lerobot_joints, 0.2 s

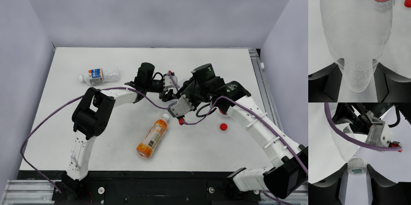R joints 32 78 77 -48 -7 -106, 332 -118 253, 49 44 -75, 46 60 65, 29. L joints -32 128 85 18 51 32, 418 -98 97, 7 -96 -26, -98 -2 -21, 49. Camera -157 9 958, 51 0 -86, 0 -100 0
{"right_j1.pos": 32.4, "right_j2.pos": 78.4, "right_j3.pos": 77.0, "right_j4.pos": -48.1, "right_j5.pos": -7.2, "right_j6.pos": -105.9, "right_grip.pos": 32, "left_j1.pos": -32.2, "left_j2.pos": 127.6, "left_j3.pos": 85.3, "left_j4.pos": 17.8, "left_j5.pos": 51.0, "left_j6.pos": 32.0, "left_grip.pos": 54}

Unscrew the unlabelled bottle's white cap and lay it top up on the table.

{"right_j1.pos": 33.6, "right_j2.pos": 74.9, "right_j3.pos": 73.2, "right_j4.pos": -52.5, "right_j5.pos": -4.7, "right_j6.pos": -103.8, "right_grip.pos": 0, "left_j1.pos": -36.3, "left_j2.pos": 127.9, "left_j3.pos": 82.8, "left_j4.pos": 33.2, "left_j5.pos": 47.5, "left_j6.pos": 17.3, "left_grip.pos": 8}
